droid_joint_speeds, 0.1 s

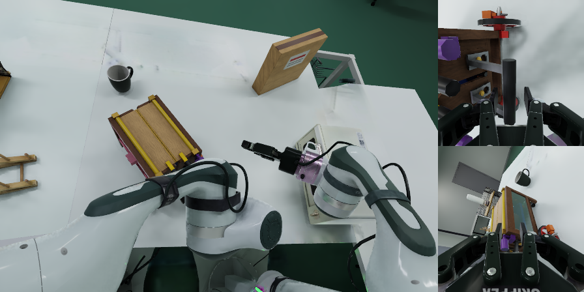R joints -15 -32 13 -156 95 116 -56, 448 -199 268, 44 85 -28, 26 -42 -87, 33. L joints -35 7 -37 -113 34 106 -30, 317 -55 169, 39 33 -86, -68 -53 -51, 40. Camera 150 11 868, 43 -18 -89, -2 -98 19

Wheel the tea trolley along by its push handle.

[0.00, 0.00, 0.00, 0.00, 0.00, 0.00, 0.00, 0.62, 0.01, 0.00, 0.00, -0.01, 0.00, 0.01, 0.00, 0.54]
